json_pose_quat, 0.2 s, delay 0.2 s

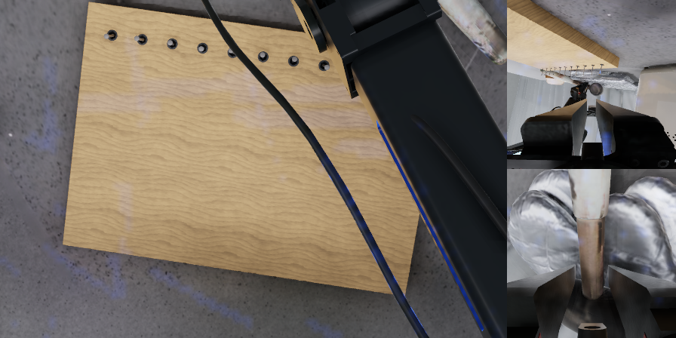R 576 -58 53, 50 -15 -85, -54 72 -44, 31. L 360 283 114, 47 -76 -46, 78 60 -18, 9. Camera 428 4 708, -14 5 -99, -2 -100 -5
{"right": {"position": [0.576, -0.058, 0.053], "rotation": [0.214, -0.340, 0.901, -0.164], "gripper": 0.031}, "left": {"position": [0.360, 0.283, 0.114], "rotation": [0.428, 0.337, 0.784, -0.298], "gripper": 0.009}}

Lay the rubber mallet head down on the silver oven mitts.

{"right": {"position": [0.564, -0.056, 0.066], "rotation": [0.206, -0.344, 0.902, -0.160], "gripper": 0.032}, "left": {"rotation": [0.428, 0.338, 0.784, -0.297]}}
